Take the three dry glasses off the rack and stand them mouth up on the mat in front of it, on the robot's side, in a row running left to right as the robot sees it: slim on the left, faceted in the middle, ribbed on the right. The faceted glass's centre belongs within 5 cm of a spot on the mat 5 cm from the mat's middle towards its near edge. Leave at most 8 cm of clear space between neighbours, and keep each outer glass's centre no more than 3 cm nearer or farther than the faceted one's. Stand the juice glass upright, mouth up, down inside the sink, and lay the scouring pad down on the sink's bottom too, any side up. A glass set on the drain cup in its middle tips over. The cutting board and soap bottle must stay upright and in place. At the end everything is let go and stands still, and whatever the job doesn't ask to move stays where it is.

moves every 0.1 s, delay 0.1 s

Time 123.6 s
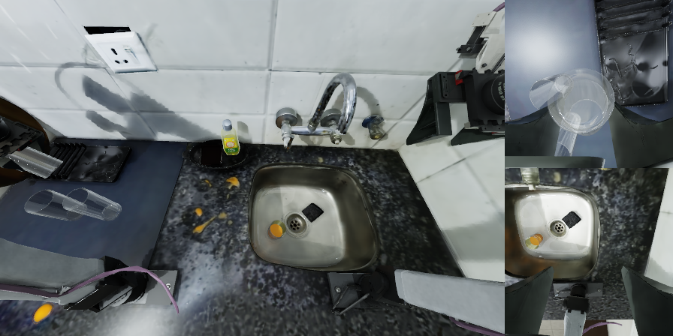C559 R590564305501591542600500499087 L354590306442581501515510598054

L509474463507495487490
L509479462506495487490
L508485462506495487490
L508489462506495488490
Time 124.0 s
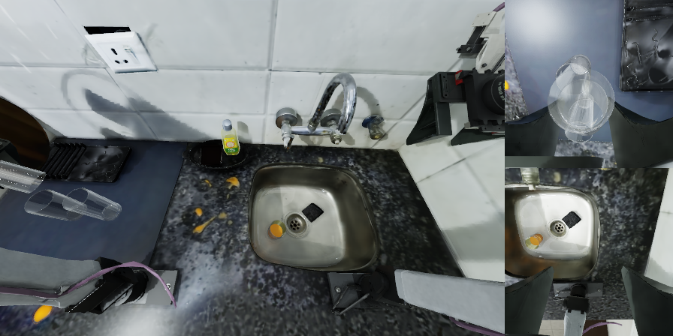C559 R590564305501591542600500499087 L354588294457590497508508599054

L507494463506495488490
L508497463505495488490
L509504464505495487490
L510510465504495486490
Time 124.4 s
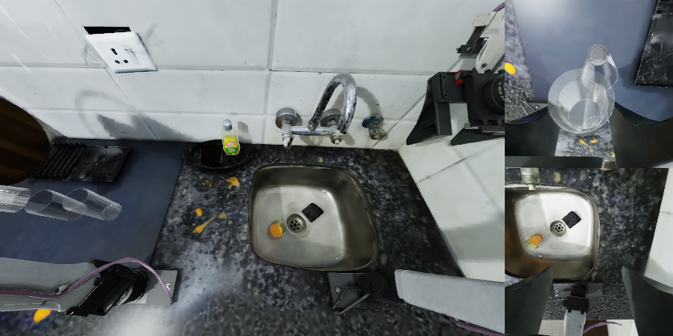C559 R590564305501591542600500499087 L353589280474596495498504600054

L511518466503496483490
L511524469503496482490
L509532473503496480490
L510537476503496479490
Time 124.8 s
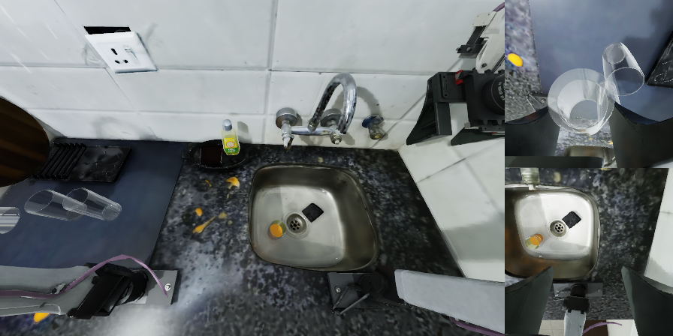C559 R590564305501591542600500499087 L351594268488599497489502599054

L510538480504496479490
L510538483505497480490
L508538487505497481490
L508539489505497482490
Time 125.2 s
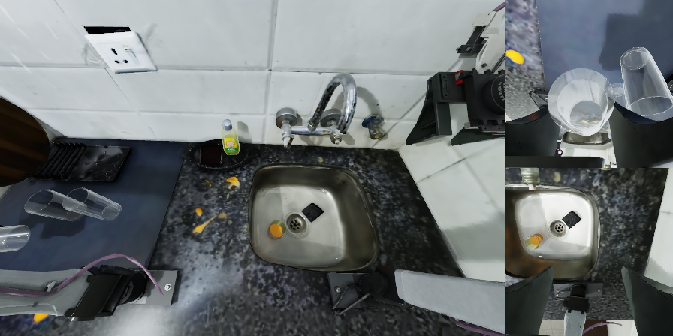C559 R590564305501591542600500499087 L350606260509600498483503598054

L507539490506496482490
L507538490506496482490
L506537491506496485490
L504535494505497488490
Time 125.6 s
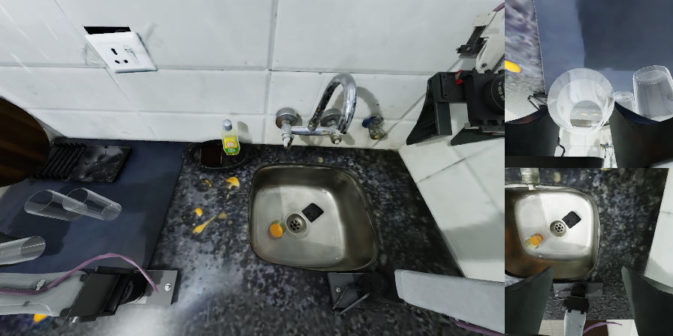C559 R590564305501591542600500499087 L350620255527596503478504597054

L505527499504498492490
L508522502503499495490
L508515504503500497490
L512511503502500496490
